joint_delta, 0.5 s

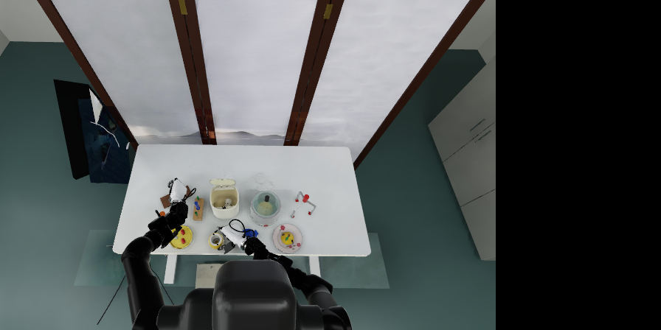R joints 27 5 31 81 -114 4 -26, 324 112 38, -23 87 -44, 97 25 0, 68, tips -54 112 182, -53 195 193, -58 128 143, -77 133 132, -96 140 122. L joints -61 21 10 -48 127 -10 28, 563 344 24, 23 47 -85, 90 -44 0, 33, tips 38 111 198, 41 179 210, 43 126 150, 64 130 145, 85 133 139. Camera 22 -6 1269, 49 -1 -87, 0 -100 1

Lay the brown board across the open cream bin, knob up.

R488448536632527540406482t500499500i500501500 L500499500501500500500497t500500500
